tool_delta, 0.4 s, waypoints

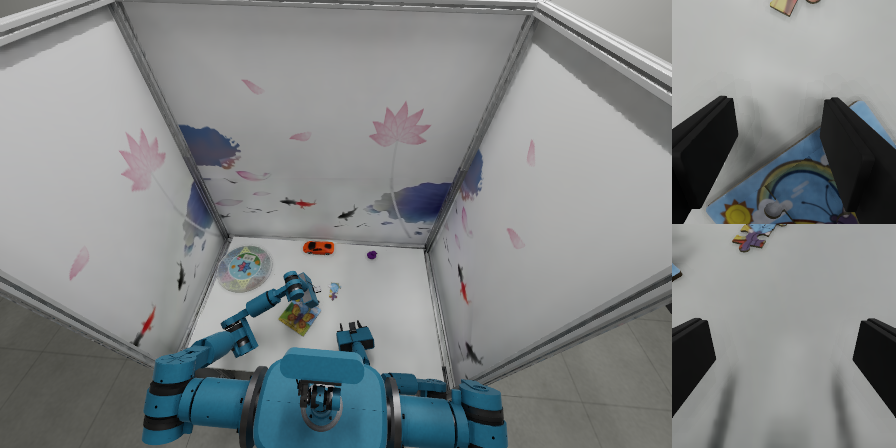R 80 1235 452, -13 63 77, 99 -1 17, 72. L -84 1248 593, 28 95 15, 34 5 -94, 45. Camera 1294, 1 76 65, 100 -1 0

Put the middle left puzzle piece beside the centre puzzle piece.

R500500500 L451514483483498550499
